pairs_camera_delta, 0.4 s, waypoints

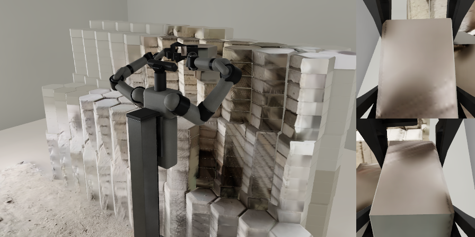R 82 -396 1985, -1 -38 93, 0 -93 -38, 74. L 49 -416 2041, 97 2 -22, 6 93 37, 75. Base. Camera 1740, 0 -94 -34

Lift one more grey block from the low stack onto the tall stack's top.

R: position x=+0 y=+0 z=+1 rotation rx=-0.4 ry=+0.1 rz=+0.0 grip=+13 | L: position x=+1 y=+3 z=+2 rotation rx=-0.4 ry=-0.2 rz=+0.6 grip=+11 | base forward=+0 left=+0 turn_left=+0.0
